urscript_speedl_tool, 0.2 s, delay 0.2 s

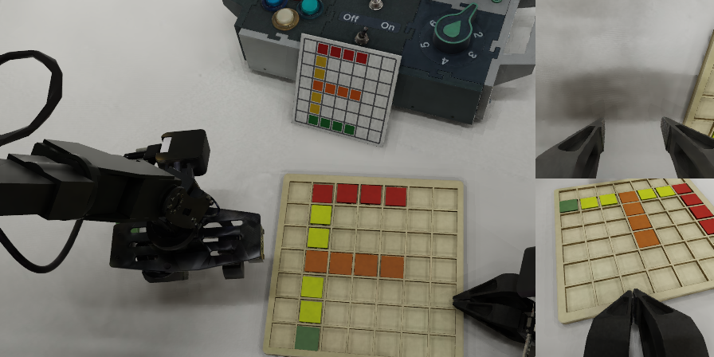R 110 711 183, -79 54 29, 35 1 94, 0. L -166 679 221, 1 100 1, 100 -1 -1, 46. Camera 729, -13 89 43, 99 14 0

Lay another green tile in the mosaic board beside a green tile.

speedl(in_tool([0.000, 0.000, 0.000, 0.00, 0.00, 0.00]), a=5) # right
rq_move(255) # right
speedl(in_tool([0.071, -0.101, 0.009, 0.02, -0.02, -0.09]), a=5) # left
rq_move(78) # left
